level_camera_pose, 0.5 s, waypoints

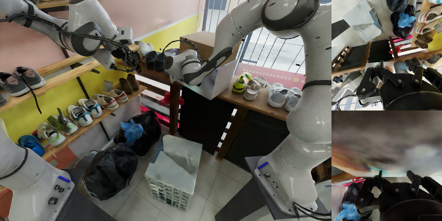R 189 548 859, 54 68 50, 67 1 -74, 89. L -167 338 677, 27 87 40, -68 -12 72, 88. Camera 624, -2 69 73, 100 2 0
R547637465554568550567501426089 L458585419527587540432488572088

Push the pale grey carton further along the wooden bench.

R567634478550564559577500436088 L458585419528587541432488572089
